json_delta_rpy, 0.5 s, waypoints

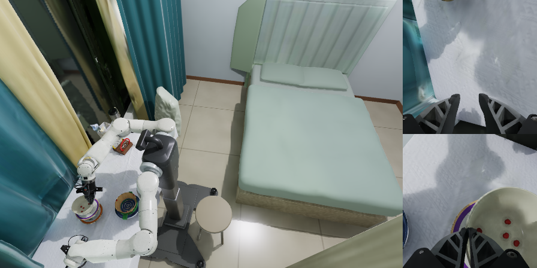R 393 266 204, -6 54 -84, 94 32 14, 3. L 363 553 193, 53 -6 -85, -83 18 -53, 23. Camera -374 658 1519, 10 -62 -78, -99 -16 0

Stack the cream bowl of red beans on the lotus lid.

{"right": {"position": {"x": -0.1, "y": -1.3, "z": -9.4}, "rotation": {"roll": -0.1, "pitch": -0.1, "yaw": 0.1}, "grip": 0.00}, "left": {"position": {"x": 0.0, "y": -0.2, "z": 0.2}, "rotation": {"roll": -0.1, "pitch": 0.0, "yaw": 0.1}, "grip": 0.29}}
